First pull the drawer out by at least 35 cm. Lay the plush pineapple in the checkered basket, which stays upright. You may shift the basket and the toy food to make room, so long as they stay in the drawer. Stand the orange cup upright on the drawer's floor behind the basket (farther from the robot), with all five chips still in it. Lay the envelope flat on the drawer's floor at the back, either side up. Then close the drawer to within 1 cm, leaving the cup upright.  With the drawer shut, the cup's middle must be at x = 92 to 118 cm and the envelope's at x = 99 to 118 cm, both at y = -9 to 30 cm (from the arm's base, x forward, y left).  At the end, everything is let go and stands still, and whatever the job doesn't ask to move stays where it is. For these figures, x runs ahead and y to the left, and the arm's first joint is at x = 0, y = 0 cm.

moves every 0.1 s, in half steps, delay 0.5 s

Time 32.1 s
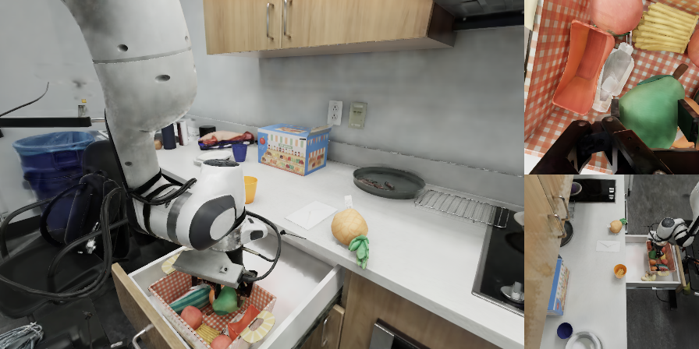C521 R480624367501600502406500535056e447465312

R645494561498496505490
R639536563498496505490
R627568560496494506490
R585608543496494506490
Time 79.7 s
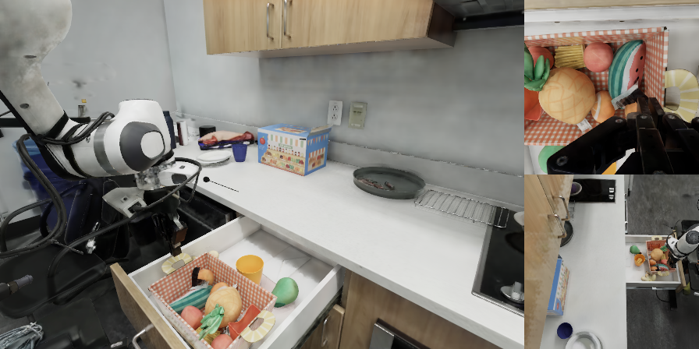C521 R445600375513599494428514568006e417452300

R473518483
R486508502
R495500513
R497496519
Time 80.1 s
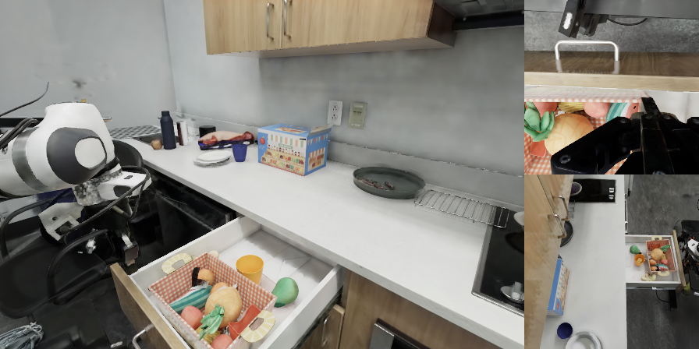C521 R427600359517598495428516567000e408449285

R499496518
R499496518
R498496516
R499498513
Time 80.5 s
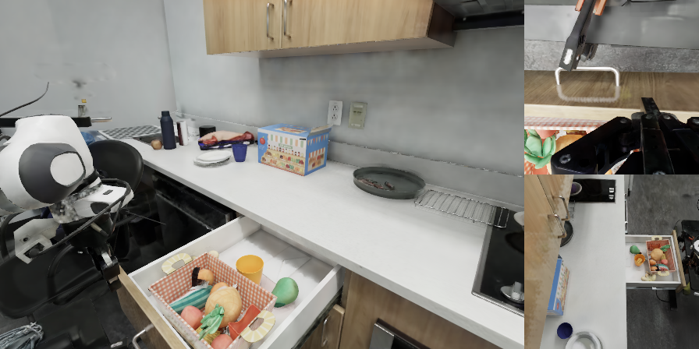C521 R423603353517598496429515568000e406449283

R498498512
R499500507
R497502503
R497504499
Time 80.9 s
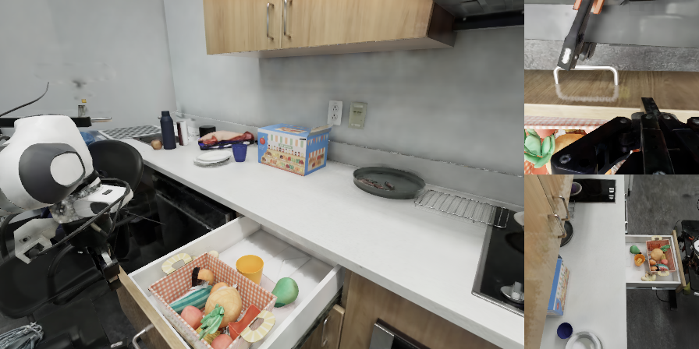C521 R423603353517598497429515569000e406449283

R497504499
R499504498
hold
hold
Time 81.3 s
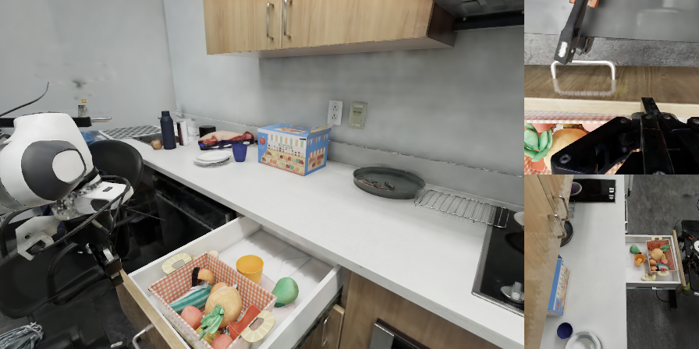C521 R423602355518598498428514568000e406449283

hold
hold
hold
hold
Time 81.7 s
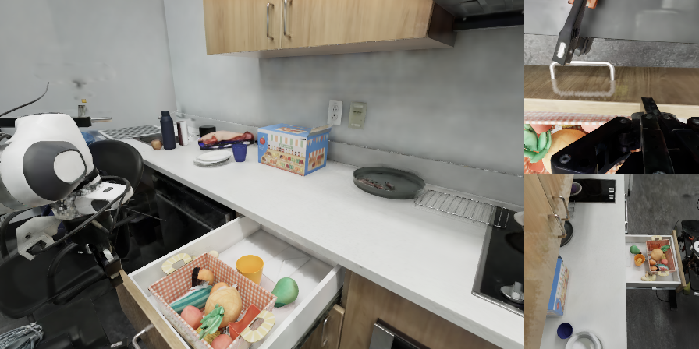C521 R422603355518598498428514568000e406449284

R501520497
R500542496
R498572496
R494598500
R489606505501502508500
R484608509500502511500e613554657
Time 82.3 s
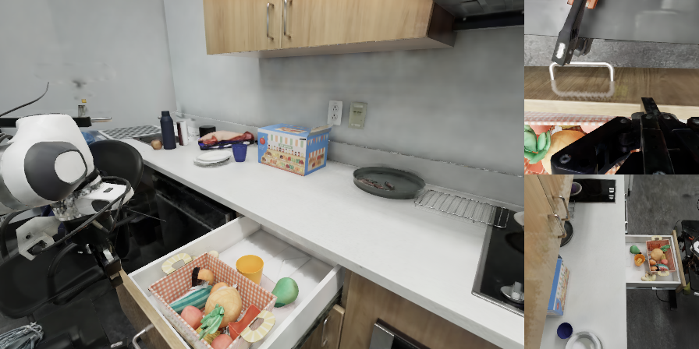C521 R422603355518598498428515568000e407449285

R491586521499504513500
R500560530499504513500
R513536542502504510500
R522518547504502505500
